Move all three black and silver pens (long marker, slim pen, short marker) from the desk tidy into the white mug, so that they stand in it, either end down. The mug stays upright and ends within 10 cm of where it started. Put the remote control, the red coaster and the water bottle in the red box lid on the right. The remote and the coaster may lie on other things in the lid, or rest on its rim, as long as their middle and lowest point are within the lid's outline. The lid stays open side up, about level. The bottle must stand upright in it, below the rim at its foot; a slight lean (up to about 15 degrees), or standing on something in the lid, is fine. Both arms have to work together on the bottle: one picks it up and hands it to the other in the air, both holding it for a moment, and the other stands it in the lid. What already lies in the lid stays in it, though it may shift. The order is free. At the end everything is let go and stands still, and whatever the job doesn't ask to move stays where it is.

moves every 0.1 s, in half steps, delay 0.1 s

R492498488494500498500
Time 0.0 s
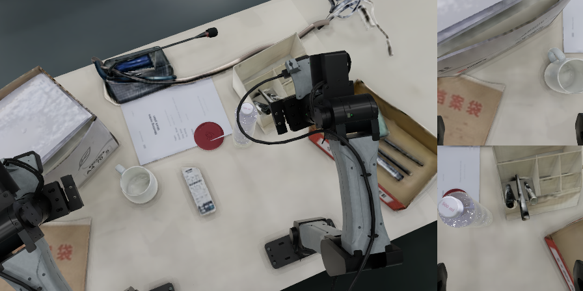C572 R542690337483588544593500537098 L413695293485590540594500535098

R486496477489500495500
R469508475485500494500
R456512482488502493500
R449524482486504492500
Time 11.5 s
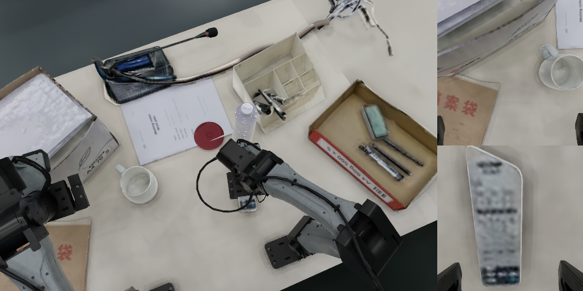C572 R521751307500600509599499513076 L416695293487591540595499532098

R491490511506502502500
R495494507
R497498503
hold
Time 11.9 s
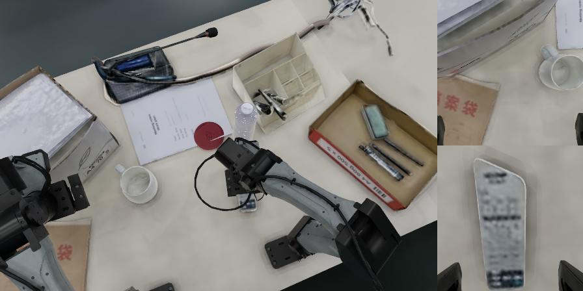C572 R520750309499599512599500512076 L416695293487591540595500532098

hold
hold
R496518500 L500500500500500500495
R492536503497498501500 L500500500500500500495
R496560498494496498500
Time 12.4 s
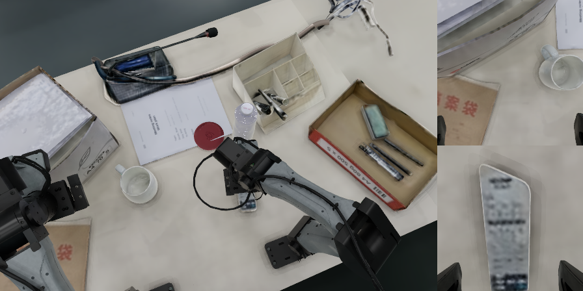C572 R518750310497599514599501512076 L416695293487591540595500532095

R506580490490496494500
R518584483488496493500
R520578482488496493500
R523554479490496494494
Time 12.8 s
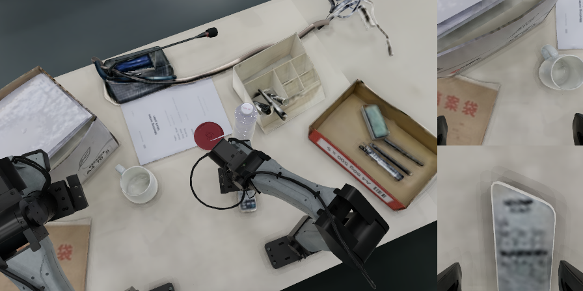C572 R515760313496599515599502512076 L416695293487591540595500532094

R522536477490498494494
R522522479491498496488
R519520480491498496488
R519520480491498496488
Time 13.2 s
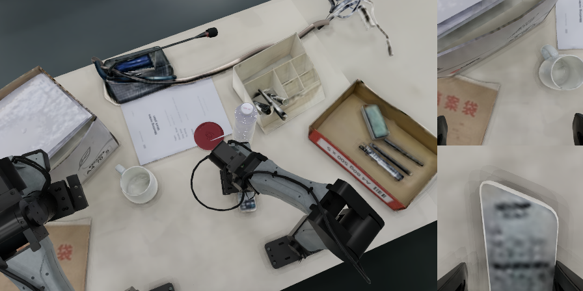C572 R515763313497599514599501513063 L416695293487591540595500532094

R519520480491498496488
R516514483493498497488
R509508489494500500488
R505504493496500500488
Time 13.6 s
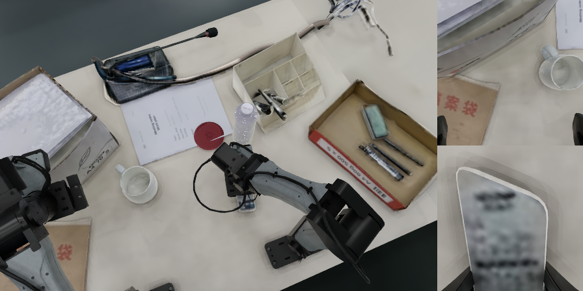C572 R517765311498599512599500514048 L416695293487591540595500532094

R505504493498500499494
R505504493498500499494
R506474496498500499494
R505444498498500499504
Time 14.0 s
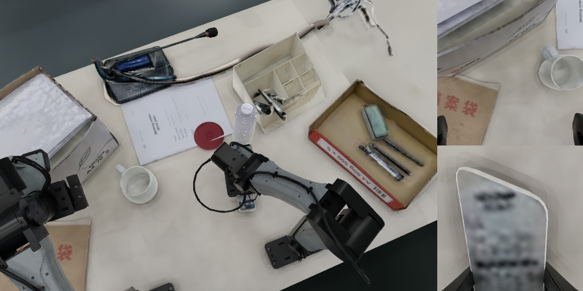C572 R517764311498599511599500514047 L416695293487591540595500532094

R497444503
R499434523511506509500
R519428527519510508500
R524434525517508505500
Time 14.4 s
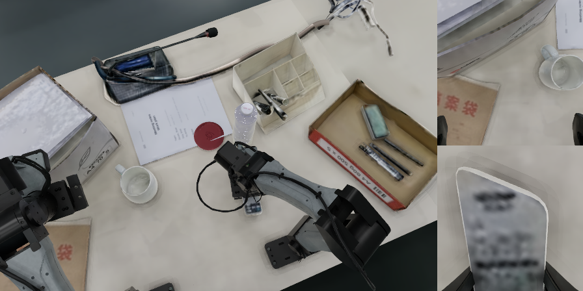C572 R522760308502600506599497512047 L416695293487591540595500532094

R533440531520510504500
R547446532520512499500
R561446536520514499500
R567450536519512497500
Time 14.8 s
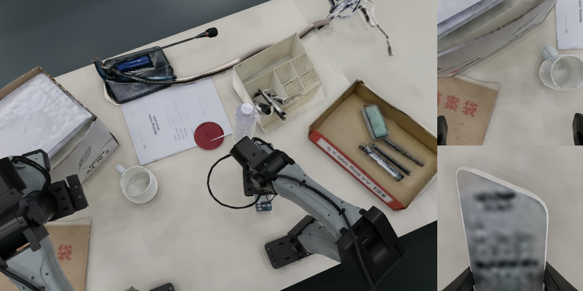C572 R530753309502600510600498503047 L416695293487591540595500532094

R570456535515512495500 L515490500502504501500
R573458534512510492500 L530482501504506500500
R573460534511510494500 L547486512509510499500
R573458538511510494500 L558494521512512498500
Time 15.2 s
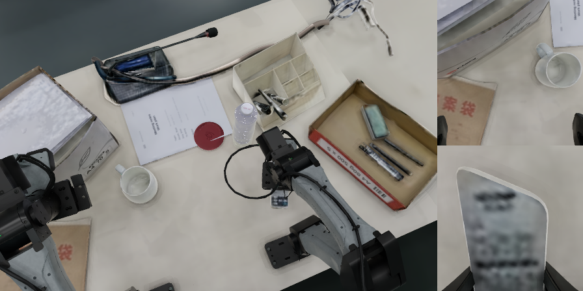C572 R542750311504599511600497492047 L420694294489591541596499528094

R570454541511508494500 L567502525514514497500
R569452543510508496500 L572516525512512496500
R569454543510508496500 L573524523510512496500
R570458541508508497500 L573528523509510495500
